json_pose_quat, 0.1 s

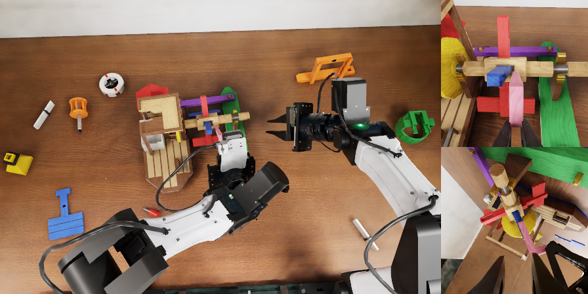R 363 -101 170, 33 76 -56, -89 4 -46, 18. L 330 11 130, 87 19 -45, 18 -98 -7, 8. Camera 19 32 914, 37 -2 -93, -4 -100 0
{"right": {"position": [0.363, -0.101, 0.170], "rotation": [0.448, -0.678, 0.567, 0.134], "gripper": 0.018}, "left": {"position": [0.330, 0.011, 0.130], "rotation": [0.076, -0.849, -0.061, -0.519], "gripper": 0.008}}

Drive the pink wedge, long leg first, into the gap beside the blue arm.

{"right": {"position": [0.364, -0.101, 0.170], "rotation": [0.449, -0.679, 0.566, 0.133], "gripper": 0.019}, "left": {"position": [0.331, 0.013, 0.130], "rotation": [0.085, -0.846, -0.063, -0.523], "gripper": 0.000}}
